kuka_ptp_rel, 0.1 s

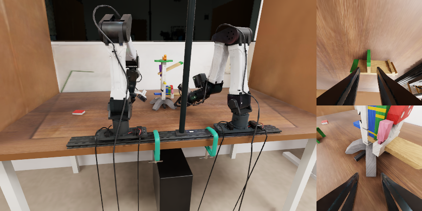R joints 22 102 20 48 -23 -15, 308 -51 39, 55 66 -51, 76 -65 -2, 49. L joints -10 91 51 -55 -14 66, 229 249 60, -5 25 -97, -97 -23 -1, 37. Camera -597 174 378, 93 -11 -36, -12 -99 0

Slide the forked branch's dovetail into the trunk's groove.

R: PTP_REL {A1 0.36, A2 0.94, A3 0.66, A4 0.27, A5 0.30, A6 0.31}
R: GRIP(49.2)
L: PTP_REL {A1 0.20, A2 0.33, A3 -0.64, A4 1.01, A5 -0.02, A6 0.19}
L: GRIP(37.2)
